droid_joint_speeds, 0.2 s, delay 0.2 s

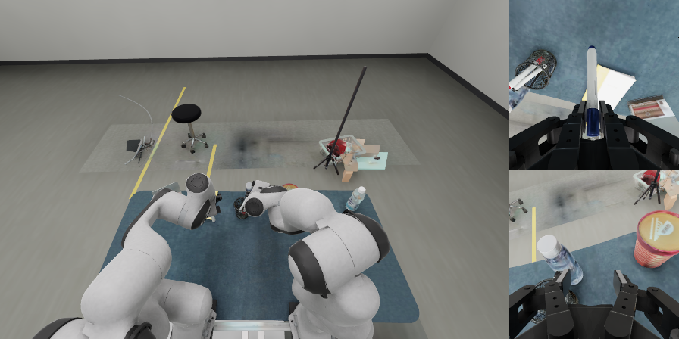R joints -39 -6 63 -143 -81 165 72, 497 -26 215, 66 -7 -75, -24 -96 -12, 52. L joints -6 -41 -4 -162 11 140 98, 390 208 303, 34 12 -93, -34 94 -1, 15. Camera -125 -25 1141, 65 3 -76, 3 -100 -1

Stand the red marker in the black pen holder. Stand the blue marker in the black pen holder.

[0.00, -0.03, -0.21, -0.03, 0.11, 0.05, -0.18, 0.17, 0.04, 0.17, -0.29, 0.09, 0.12, 0.12, -0.33, 1.00]
